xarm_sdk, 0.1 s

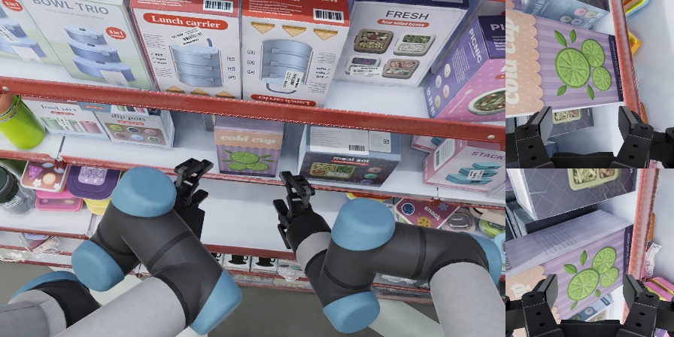R 374 -9 463, 77 39 -50, -56 7 -82, 60. L 372 145 475, 72 -37 -59, -59 11 -80, 60. Camera 78 31 1291, 38 3 -93, 11 -99 2
right.set_servo_cartesian([373.7, -9.4, 463.0, -121.2, 15.7, -72.6])
right.set_gripper_position(598)
left.set_servo_cartesian([372.1, 144.8, 475.4, -126.5, -7.9, -111.2])
left.set_gripper_position(600)

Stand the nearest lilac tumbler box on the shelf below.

right.set_servo_cartesian([382.5, -18.8, 469.5, -123.6, 9.9, -76.1])
right.set_gripper_position(600)
left.set_servo_cartesian([380.6, 161.4, 467.1, -123.4, -13.2, -110.0])
